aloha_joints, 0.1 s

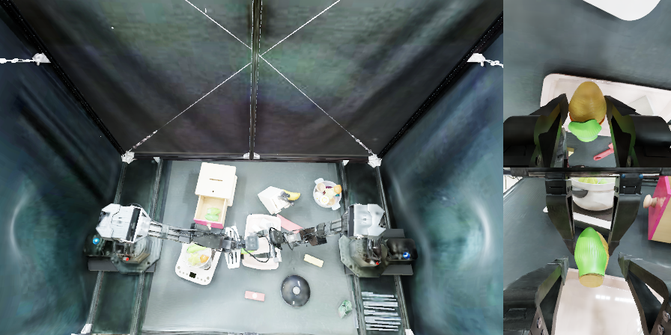R joints -9 19 50 -22 -56 7, -2 -1 77, -18 95 -25, 98 19 1, 52. L joints -3 9 25 8 31 -16, -8 36 59, 5 -39 -92, 99 11 0, 35. Camera -203 10 1244, 43 -1 -90, 1 -100 1
[-0.054, 0.163, 0.432, 0.141, 0.549, -0.284, 0.51, -0.159, 0.325, 0.867, -0.385, -0.977, 0.130, 0.74]

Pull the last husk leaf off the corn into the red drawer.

[-0.054, 0.163, 0.432, 0.141, 0.549, -0.284, 0.00, -0.146, 0.350, 0.830, -0.382, -0.965, 0.128, 0.74]
